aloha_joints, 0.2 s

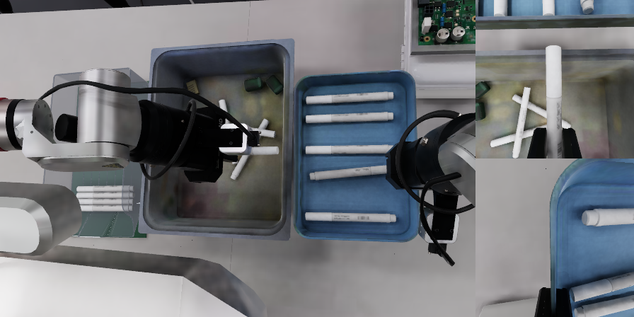R joints -10 -66 22 -119 117 -69 -57, 220 -271 154, -1 23 -97, -4 97 23, 2. L joints -62 51 -77 -114 -124 -49 -83, 241 25 158, 0 -44 -90, -100 -3 1, 12. Camera 134 -186 856, 13 26 -96, 7 -96 -26
[-1.090, 0.891, -1.349, -1.987, -2.166, -0.847, -1.452, 0.14, -0.170, -1.149, 0.378, -2.075, 2.049, -1.197, -0.999, 0.03]

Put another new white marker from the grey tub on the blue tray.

[-1.120, 0.784, -1.267, -2.110, -2.224, -1.045, -1.608, 0.07, -0.170, -1.149, 0.378, -2.075, 2.049, -1.197, -0.999, 0.00]
